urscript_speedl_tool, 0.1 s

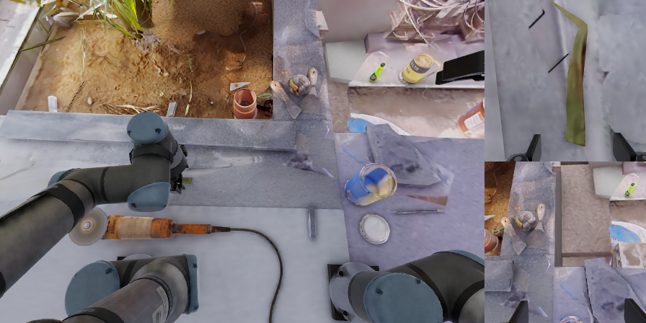R 376 335 285, 0 88 48, 100 2 -3, 88. L -199 729 240, 0 100 -1, 7 1 100, 70. Camera 767, -1 93 37, 100 1 0

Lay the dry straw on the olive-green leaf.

speedl(in_tool([0.000, 0.000, 0.000, 0.00, 0.00, 0.00]), a=5) # right
rq_move(0) # right
speedl(in_tool([0.181, 0.096, -0.149, 0.00, 0.02, 0.58]), a=5) # left
rq_move(0) # left
